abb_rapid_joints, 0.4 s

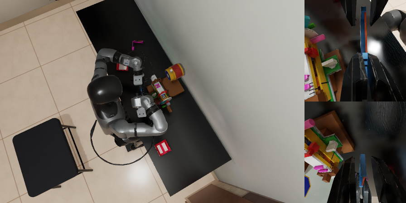R joints -94 -43 65 -33 -29 -59 69, 176 -3 155, 23 27 -93, -93 35 -13, 21. L joints -49 74 -38 -26 -36 18 -67, 197 52 151, -19 -73 -66, -93 35 -12, 6. Camera 87 -322 1257, 12 25 -96, 90 -44 0
T_ROB_R: MoveAbsJ [-94.4,-43.1,64.8,-33.3,-28.9,-59.0,69.2], vmax, fine, tool0;
T_ROB_R: g_MoveTo 21.1;
T_ROB_L: MoveAbsJ [-48.8,73.8,-37.6,-26.3,-35.9,17.7,-66.6], vmax, fine, tool0;
T_ROB_L: g_MoveTo 6.0;

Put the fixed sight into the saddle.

T_ROB_R: MoveAbsJ [-94.4,-43.1,64.9,-33.3,-29.0,-59.0,69.1], vmax, fine, tool0;
T_ROB_R: g_MoveTo 0.0;
T_ROB_L: g_MoveTo 0.0;
